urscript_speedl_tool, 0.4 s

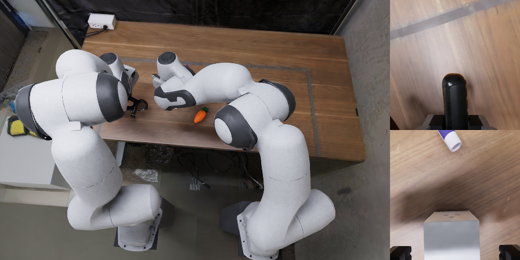R -94 982 551, 2 100 -2, 88 -3 -48, 78. L -315 977 548, 0 100 0, 41 0 91, 19. Camera 1046, 0 93 36, 100 -1 0

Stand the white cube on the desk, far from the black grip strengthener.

speedl(in_tool([0.001, 0.001, 0.043, 0.01, 0.00, 0.01]), a=5) # right
rq_move(0) # right
speedl(in_tool([-0.020, 0.007, 0.059, 0.00, -0.01, 0.00]), a=5) # left
rq_move(255) # left
